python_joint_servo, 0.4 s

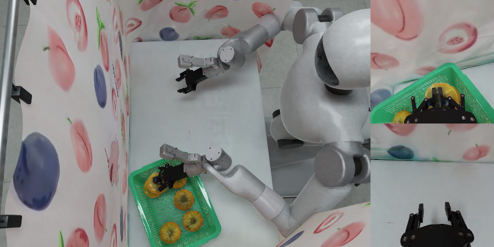R joints 2 41 -25 -129 76 45 -58, 431 -183 162, 74 6 -67, 9 -100 0, 43. L joints -19 29 38 -110 -47 51 54, 536 196 178, 85 18 -49, -1 -93 -36, 4. Camera 438 336 1294, -1 -30 -95, -100 5 0
right.servo_j([0.028, 0.716, -0.432, -2.250, 1.321, 0.783, -1.005])
right.gripper.move(0.043)
left.servo_j([-0.337, 0.504, 0.661, -1.911, -0.819, 0.890, 0.949])
left.gripper.move(0.004)

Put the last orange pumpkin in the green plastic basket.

right.gripper.move(0.044)
left.servo_j([-0.302, 0.533, 0.646, -1.897, -0.805, 0.849, 0.957])
left.gripper.move(0.000)
